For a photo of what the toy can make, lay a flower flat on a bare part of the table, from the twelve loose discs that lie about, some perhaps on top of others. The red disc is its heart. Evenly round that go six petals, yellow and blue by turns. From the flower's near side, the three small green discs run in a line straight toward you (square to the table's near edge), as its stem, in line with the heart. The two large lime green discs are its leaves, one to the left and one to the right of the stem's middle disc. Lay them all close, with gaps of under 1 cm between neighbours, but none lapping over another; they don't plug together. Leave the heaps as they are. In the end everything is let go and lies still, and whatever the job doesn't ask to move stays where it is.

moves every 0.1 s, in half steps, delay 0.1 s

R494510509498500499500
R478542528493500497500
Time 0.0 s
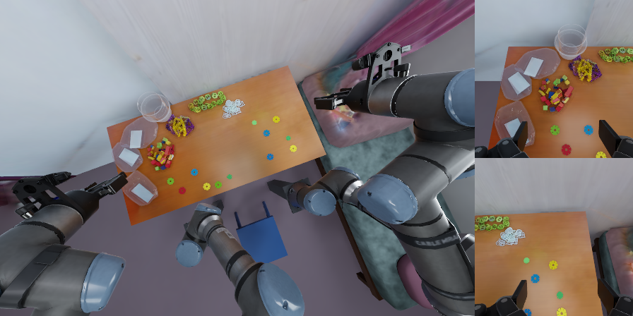C585 R572618310483587547595502532087 L399621244482588544593501536088

R458590556486498492500
R436652584477498488500
R424716603467496485500
R437686585473496487500
R439730585467496485500
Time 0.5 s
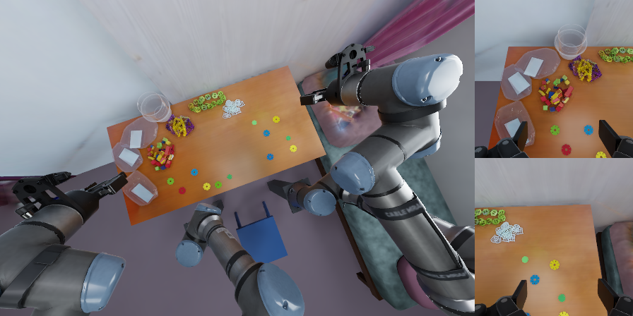C585 R565634319486591539595500532087 L399621244482588544593501536088

R448770576463496485500
R461724558469498487500
R470762546464498488500
R484784528462498487500
R493730517470498490500
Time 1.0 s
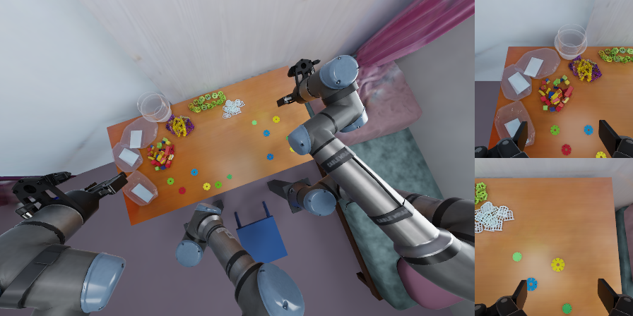C585 R558670330493597523594499534087 L399621244482588544593501536088

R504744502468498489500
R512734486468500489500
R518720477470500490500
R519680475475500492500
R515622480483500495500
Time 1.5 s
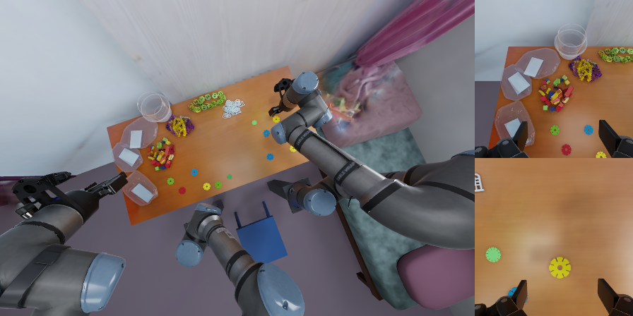C585 R558706330499600506594499534087 L399621244482588544593501536088

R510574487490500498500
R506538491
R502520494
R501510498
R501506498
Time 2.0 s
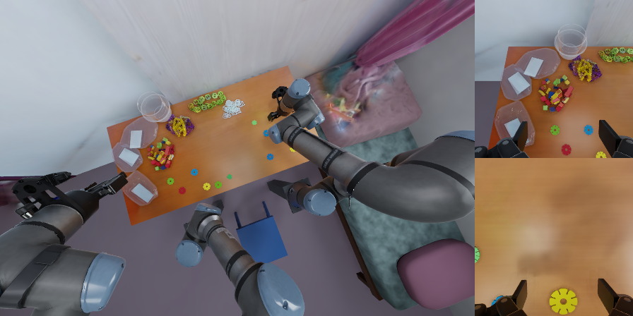C585 R560718328500600500594500534087 L399621244482588544593501536088

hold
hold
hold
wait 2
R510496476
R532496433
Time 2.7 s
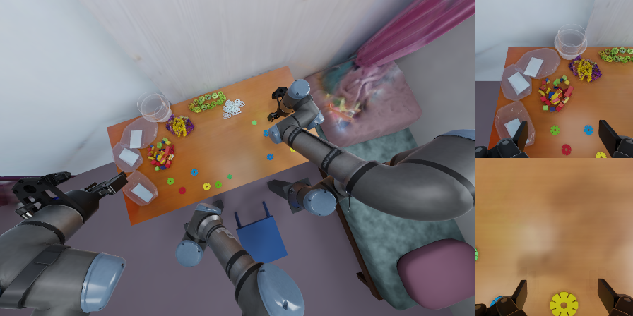C585 R560718328500600500594500534087 L399621244482588544593501536088

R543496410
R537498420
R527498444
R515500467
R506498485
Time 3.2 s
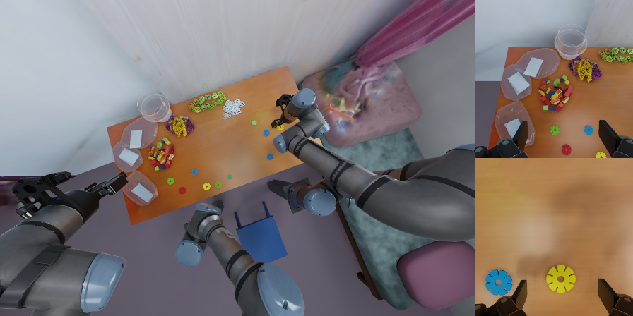C585 R565718318500600500594500534087 L399621244482588544593501536088

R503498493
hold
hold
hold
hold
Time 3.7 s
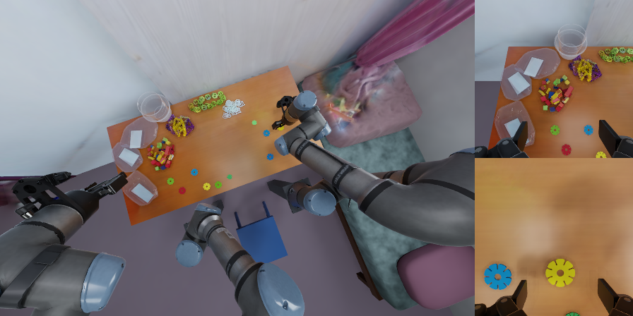C585 R565718316500600500594500534087 L399621244482588544593501536088

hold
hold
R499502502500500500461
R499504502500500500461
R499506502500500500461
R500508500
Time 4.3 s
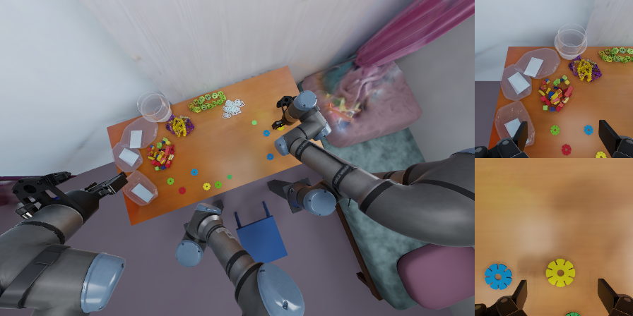C585 R565718316500600500594500534080 L399621244482588544593501536088

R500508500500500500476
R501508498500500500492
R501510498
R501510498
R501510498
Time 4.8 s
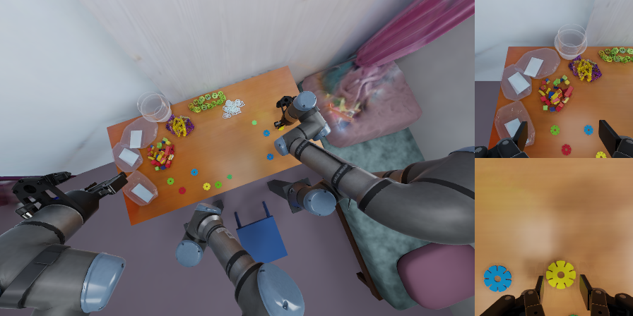C585 R565719317500600501594500534049 L399621244482588544593501536088

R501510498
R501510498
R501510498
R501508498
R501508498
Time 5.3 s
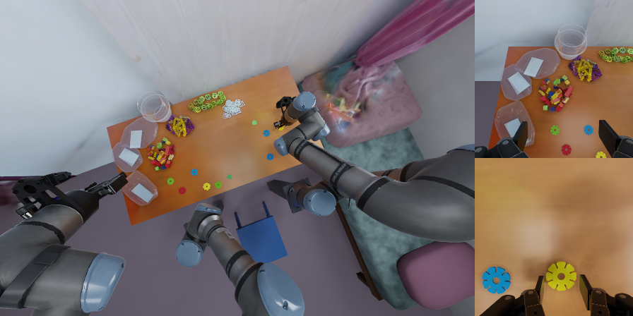C585 R565720317500600501594500534049 L399621244482588544593501536088

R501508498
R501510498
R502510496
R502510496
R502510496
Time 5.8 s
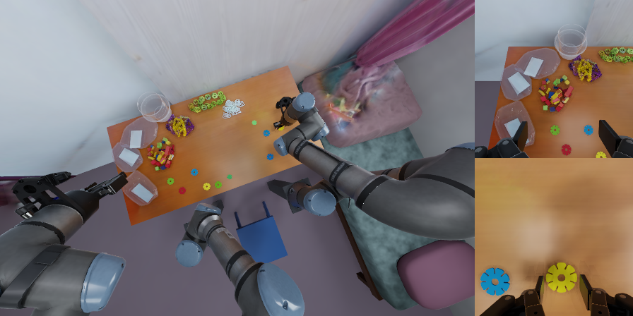C585 R565721317500600501594500534049 L399621244482588544593501536088

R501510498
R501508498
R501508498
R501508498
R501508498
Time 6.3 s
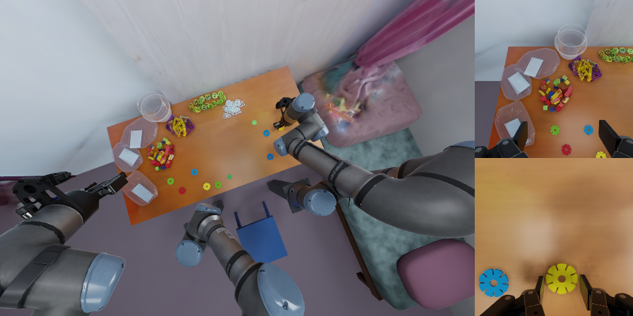C585 R565722317500600501594500534049 L399621244482588544593501536088

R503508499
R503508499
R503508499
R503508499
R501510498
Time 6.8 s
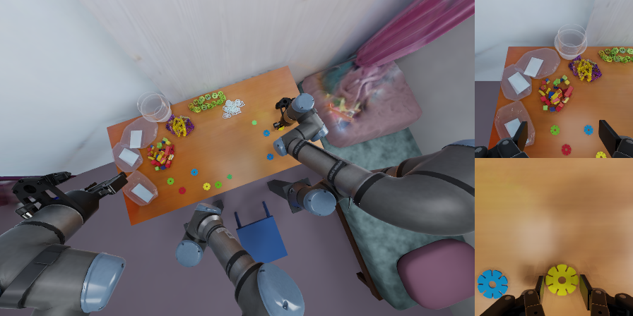C585 R565723317500600501594500534049 L399621244482588544593501536088

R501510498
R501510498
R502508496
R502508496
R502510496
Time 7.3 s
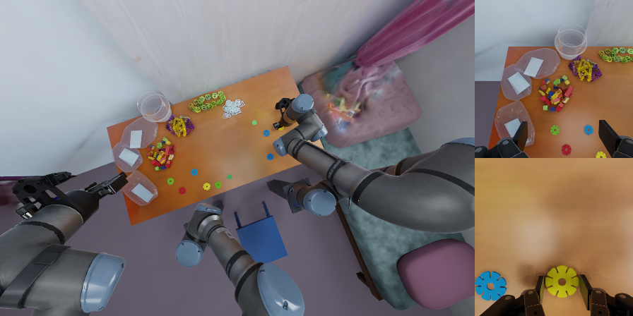C585 R565724317500600501594500534049 L399621244482588544593501536088

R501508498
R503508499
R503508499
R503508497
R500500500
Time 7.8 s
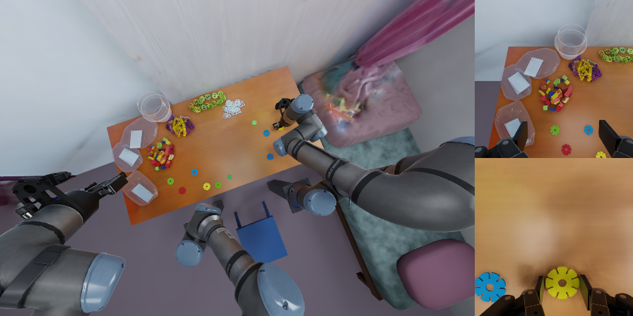C585 R565724317499600501594500534049 L399621244482588544593501536088

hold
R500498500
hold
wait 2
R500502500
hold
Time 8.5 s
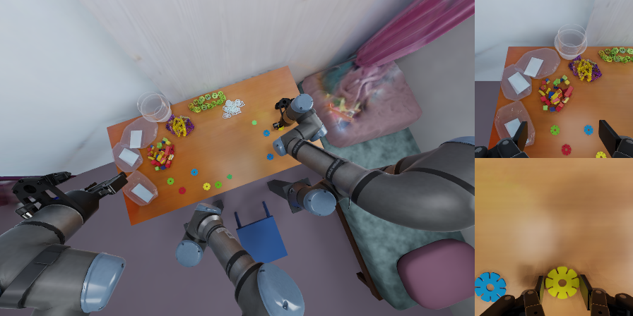C585 R565724317500600500594500534049 L399621244482588544593501536088

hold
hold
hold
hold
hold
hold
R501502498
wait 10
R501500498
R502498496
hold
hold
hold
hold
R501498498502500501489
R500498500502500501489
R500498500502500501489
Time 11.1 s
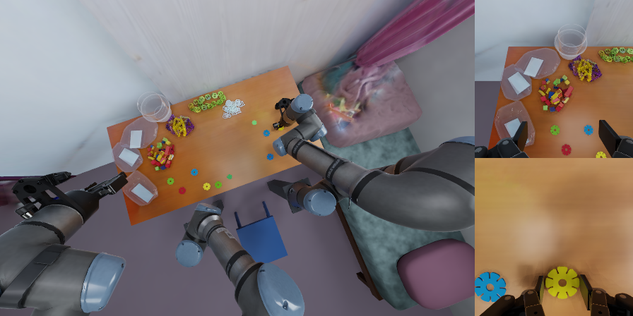C585 R565724317500600500594500534049 L399621244482588544593501536088

hold
hold
hold
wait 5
R500476500500500500484
R500450500
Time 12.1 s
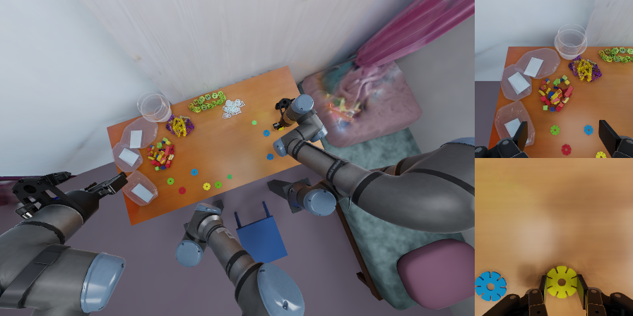C585 R565724317499600501594500534041 L399621244482588544593501536088

R500452500
R500460500
R500476500
R500488500
R500494500
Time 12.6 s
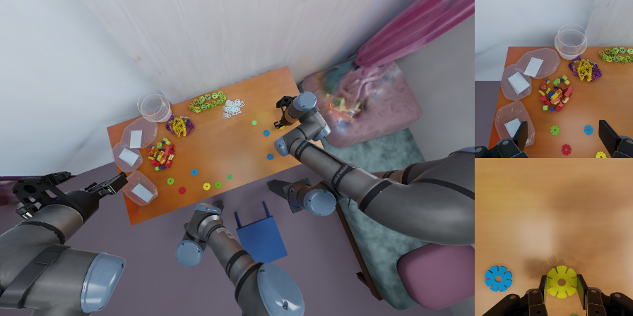C585 R565718317499600501594500534041 L399621244482588544593501536088

hold
hold
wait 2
R481500499
R431502496
R359506486
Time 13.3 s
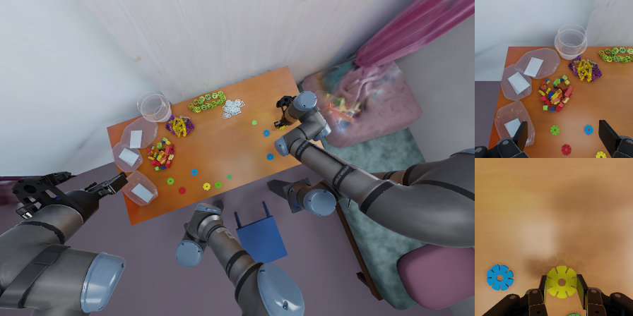C585 R564718317499600501594500534041 L399621244482588544593501536088

R281510465
R218514435498500499490
R263512440
R245514411
R249516385
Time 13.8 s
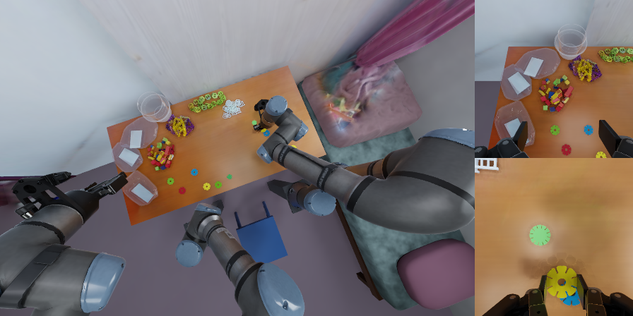C585 R534718312499600501594500534041 L399621244482588544593501536088

R304514403
R317514393
R360512409
R402510432
R440508456
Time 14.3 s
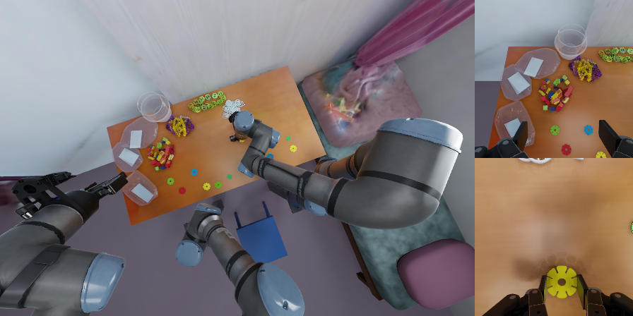C585 R504720297499600501594500534041 L399621244482588544593501536088

R469506476
R486506488
R495504496
hold
R503500503
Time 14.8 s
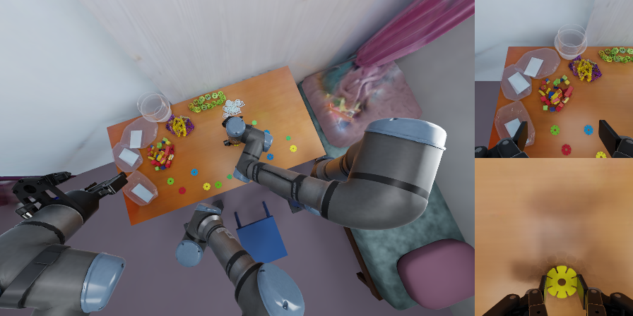C585 R497721292500600501594500534041 L399621244482588544593501536088

R505500504
R505498504
R505498504
R504498502
R502500501
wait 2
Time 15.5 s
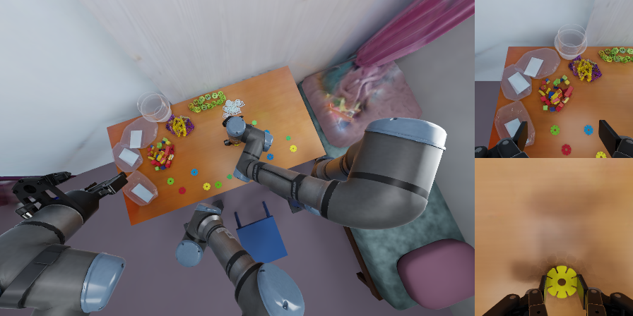C585 R498721293500600501594500534041 L399621244482588544593501536088

hold
R500506500
R498512499
R498516499
R499518497
R501514498
R501510498
R500506500498500499514
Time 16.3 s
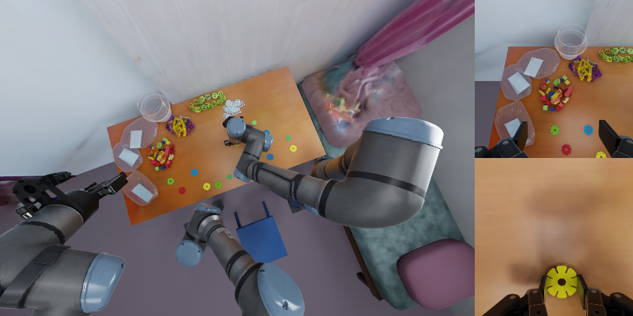C585 R498723293499600501594500534041 L399621244482588544593501536088

R500504500498500499507
R500504500498500499507
R498502499498500499507
hold
hold
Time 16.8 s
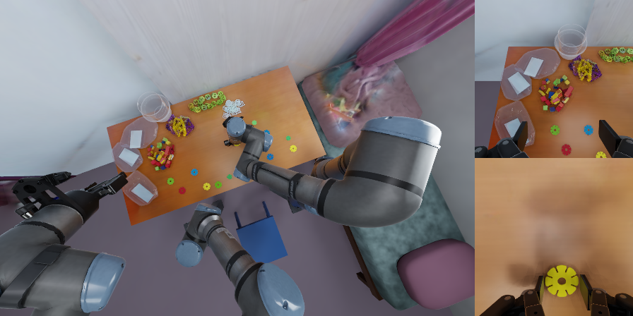C585 R498723293500600500594500534048 L399621244482588544593501536088

hold
hold
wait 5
R500478500500500500489
R500454500500500500489
R500456500500500500489
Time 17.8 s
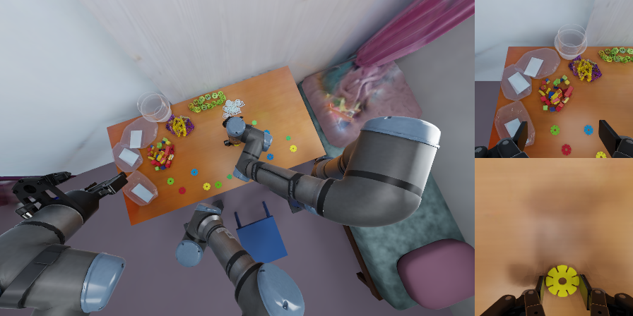C585 R498723293500600500594500534048 L399621244482588544593501536088

R500462500
R500476500
R500488500
R499494502
R499496502
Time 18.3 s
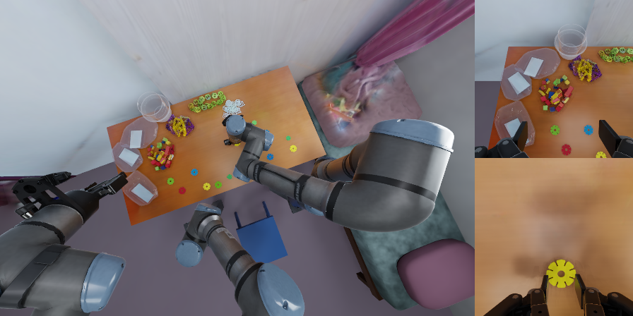C585 R498718293500600500594500534037 L399621244482588544593501536088

hold
hold
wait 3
R513502521
R548508569
R596514630
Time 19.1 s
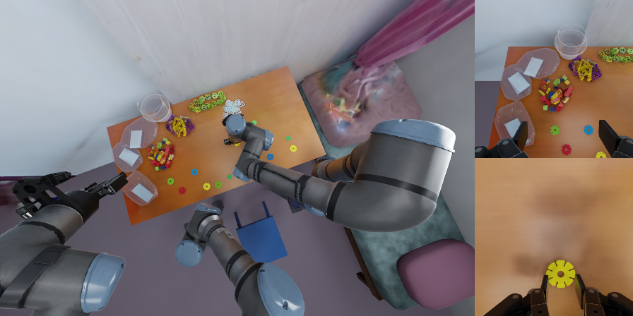C585 R498717294500600500594500534037 L399621244482588544593501536088

R646520678
R674524694
R644520651
R623516617
R579512571
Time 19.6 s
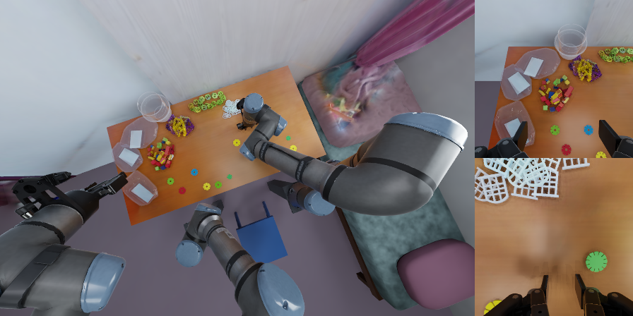C585 R517720317500600500594500534037 L399621244482588544593501536088

R548508541
R526506521
R513504510
R507504505
hold
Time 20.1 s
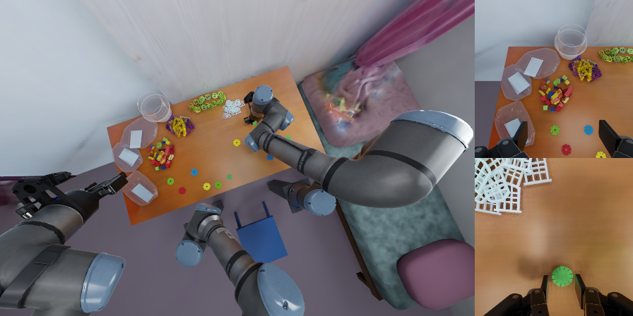C585 R525721324500600500594500534037 L399621244482588544593501536088

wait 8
R500502500
R500504500
R500506500
R500508500
R501510498
